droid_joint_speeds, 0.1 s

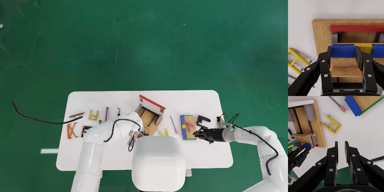R joints -52 28 70 61 -50 -68 114, 447 -306 237, 26 44 -86, -52 -69 -51, 13. L joints 69 -90 -77 -51 94 65 64, 487 22 87, 16 -9 -98, 47 88 0, 42. Camera 75 8 1393, 47 1 -88, 4 -100 1

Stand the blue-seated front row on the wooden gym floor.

[-0.09, -0.16, -0.02, 0.16, 0.10, 0.19, 0.34, 0.87, 0.00, -0.01, 0.00, 0.03, 0.00, 0.03, 0.01, 0.46]
